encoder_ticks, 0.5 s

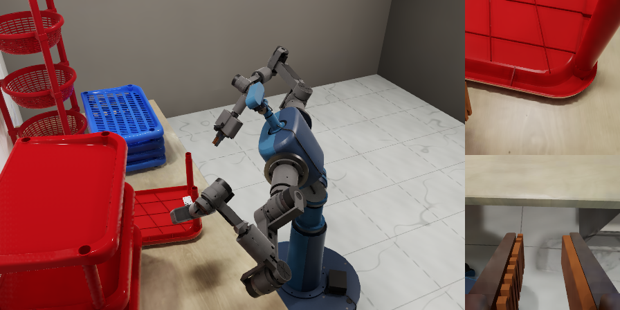R joints 58 41 -119 91 65 39, 468 -155 129, 49 40 -78, 61 -80 -3, 16. L joints -76 -11 -114 -129 93 29, 446 412 190, 37 -60 -71, -84 -54 1, 68. Base. Camera 81 1516 1232, 15 -81 -56, -98 -18 0
2712,2519,694,3079,2790,2487,16,1180,1923,756,582,3111,2379,68,0,0,2048

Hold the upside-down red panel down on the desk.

2624,2768,741,2831,2702,2685,10,1294,1896,791,442,3027,2575,64,0,0,2048
